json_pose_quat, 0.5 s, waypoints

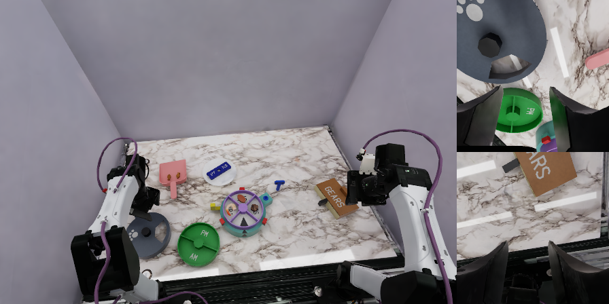R 219 -371 208, 42 -8 -91, -17 -98 1, 48. L 294 339 129, 10 22 -97, 95 -32 3, 56. Camera -100 73 882, 65 -4 -76, -9 -100 -2
{"right": {"position": [0.219, -0.371, 0.208], "rotation": [0.022, 0.972, -0.084, 0.216], "gripper": 0.048}, "left": {"position": [0.294, 0.339, 0.129], "rotation": [0.058, -0.806, -0.580, -0.105], "gripper": 0.056}}

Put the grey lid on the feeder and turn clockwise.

{"right": {"rotation": [0.022, 0.973, -0.084, 0.216], "gripper": 0.049}, "left": {"position": [0.248, 0.381, 0.097], "rotation": [0.075, -0.692, -0.715, -0.071]}}
